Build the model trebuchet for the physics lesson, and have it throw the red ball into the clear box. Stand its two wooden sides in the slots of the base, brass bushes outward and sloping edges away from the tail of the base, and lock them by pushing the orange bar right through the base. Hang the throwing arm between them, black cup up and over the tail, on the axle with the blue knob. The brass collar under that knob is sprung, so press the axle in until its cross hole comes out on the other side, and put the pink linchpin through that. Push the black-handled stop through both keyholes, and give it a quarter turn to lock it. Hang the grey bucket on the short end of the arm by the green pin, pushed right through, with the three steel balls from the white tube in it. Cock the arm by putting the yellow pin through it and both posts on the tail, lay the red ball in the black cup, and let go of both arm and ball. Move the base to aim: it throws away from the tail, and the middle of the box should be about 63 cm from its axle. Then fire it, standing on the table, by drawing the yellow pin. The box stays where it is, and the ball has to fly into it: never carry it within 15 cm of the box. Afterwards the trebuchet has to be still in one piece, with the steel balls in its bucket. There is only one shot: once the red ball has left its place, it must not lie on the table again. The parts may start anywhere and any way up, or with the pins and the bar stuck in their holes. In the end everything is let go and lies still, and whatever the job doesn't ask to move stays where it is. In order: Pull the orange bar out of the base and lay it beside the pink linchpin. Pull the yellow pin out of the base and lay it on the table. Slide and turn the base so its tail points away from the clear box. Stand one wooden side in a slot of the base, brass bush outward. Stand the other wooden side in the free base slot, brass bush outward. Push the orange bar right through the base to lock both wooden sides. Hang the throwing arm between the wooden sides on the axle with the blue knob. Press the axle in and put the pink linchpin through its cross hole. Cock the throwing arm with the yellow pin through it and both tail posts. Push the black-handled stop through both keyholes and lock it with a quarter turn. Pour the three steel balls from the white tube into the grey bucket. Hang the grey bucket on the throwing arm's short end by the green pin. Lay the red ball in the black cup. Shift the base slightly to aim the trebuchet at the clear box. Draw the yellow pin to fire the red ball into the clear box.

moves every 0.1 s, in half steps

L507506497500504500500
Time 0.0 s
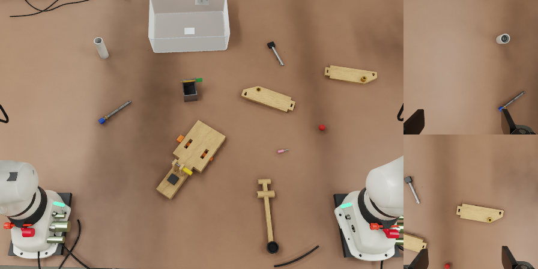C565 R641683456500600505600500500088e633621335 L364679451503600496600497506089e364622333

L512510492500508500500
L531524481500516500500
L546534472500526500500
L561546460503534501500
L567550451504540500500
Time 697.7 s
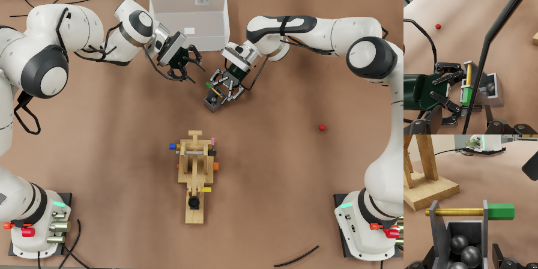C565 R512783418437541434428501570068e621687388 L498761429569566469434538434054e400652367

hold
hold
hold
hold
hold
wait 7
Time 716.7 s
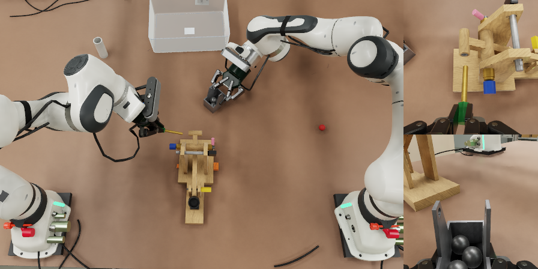C565 R512783417437541434428501570054e621686388 L468739365540592497494500400014e369620296

R482426447500478500490 L504498503
R471414425500468500490
R464404413500462500490
R468410422500464500490
R468414422499464498490
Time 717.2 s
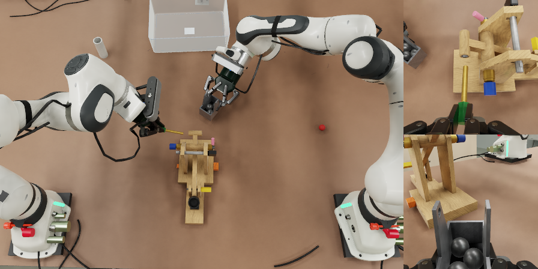C565 R507777405449541424417500556054e616683387 L468739365540591497494500400014e369620296

R471418423499462498490
R473422429499464498490
R471422425499464498490
R468422422499462498490
R471424430499466498490
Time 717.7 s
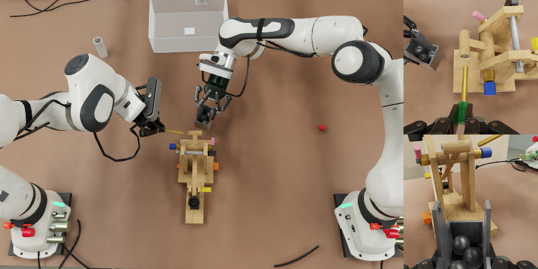C565 R502770390467541415407501536054e607683384 L468739365540591497494500400014e369620296

R473430433500470500490
R478436440500474500490
R483440446498478501490
R489442457497482499490
R491444462497486499490
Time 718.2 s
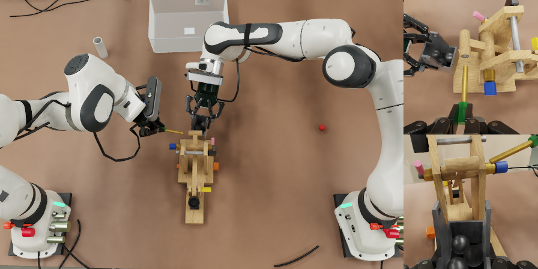C565 R498767380480542411403501523054e600682382 L468739366540591498494500400014e369620296

R494448468497490499490
R495450471498490501490
R496450473498492501490
R498450472498492501490
R500450476497492499490
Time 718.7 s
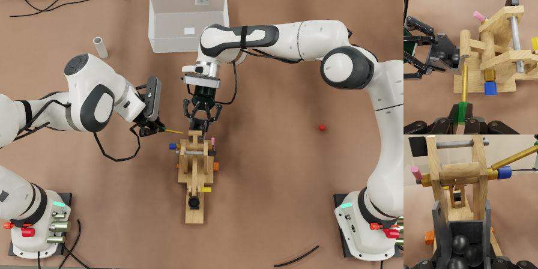C565 R496767376482542411402501520054e599682381 L468739366540591498494500400014e369620296

R501454475497494499490
R502454472
R502454477
R502454481
R501454484
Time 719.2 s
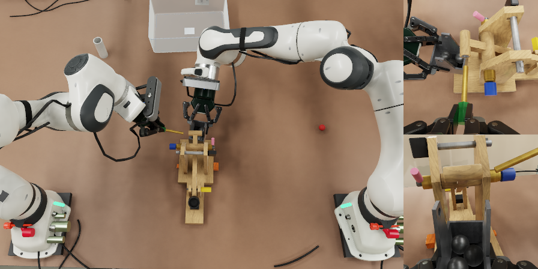C565 R496767374484541410402502518054e598682381 L468739366541591498494500400014e369620296

R500454487
R500454487
R502456490
R506468495
R510482498
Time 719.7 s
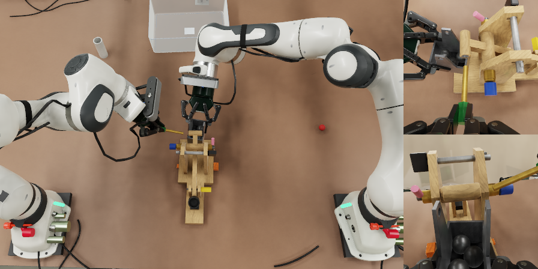C565 R495761373485541410402501517054e599679380 L468739366541591498494500400014e369620296

R509494500
R506502499
R499504498
R496504500
R494502501
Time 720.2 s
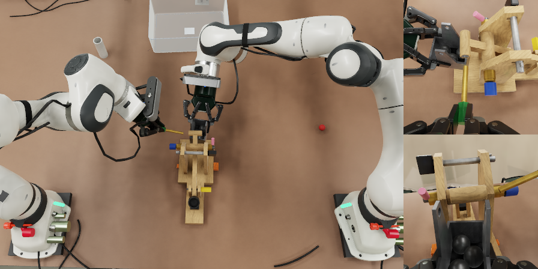C565 R497761372485541410402502517054e600678381 L468739366541591498494500400014e369620296

R492502502
R492502502
R492502502
R492502502
R492502502
R492502502
R494502501
R496500502
hold
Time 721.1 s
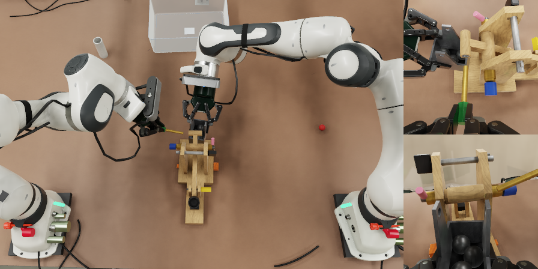C565 R497761372485541410402502517054e599679381 L468739366541591498494500400014e369620296

hold
hold
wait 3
R497496493
R493494486
R495496480
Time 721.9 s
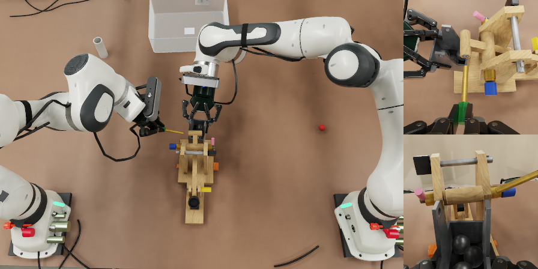C565 R496760372485541410401501517054e599679381 L468739366541591498494500400014e369620296

R498498477
R501500478
R503502479
R500504482
R500504487
